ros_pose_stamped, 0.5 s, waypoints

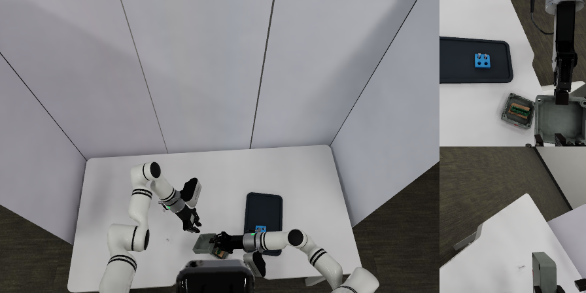R 263 4 189, 11 83 -54, 52 42 75, 20. L 320 68 207, -31 -43 -85, -95 21 24, 21. Camera -9 -13 1401, 49 -1 -87, -3 -100 0
right_pose: {position: {x: 0.2633, y: 0.0042, z: 0.1886}, orientation: {x: -0.262, y: -0.837, z: -0.473, w: 0.081}}
right_gripper: {position: 0.0200}
left_pose: {position: {x: 0.3201, y: 0.0676, z: 0.2066}, orientation: {x: 0.627, y: -0.729, z: 0.062, w: 0.268}}
left_gripper: {position: 0.0208}

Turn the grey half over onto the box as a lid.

right_pose: {position: {x: 0.2629, y: -0.0146, z: 0.1770}, orientation: {x: -0.620, y: -0.660, z: -0.372, w: 0.205}}
right_gripper: {position: 0.0000}
left_pose: {position: {x: 0.3174, y: 0.0689, z: 0.2039}, orientation: {x: 0.626, y: -0.730, z: 0.062, w: 0.267}}
left_gripper: {position: 0.0215}
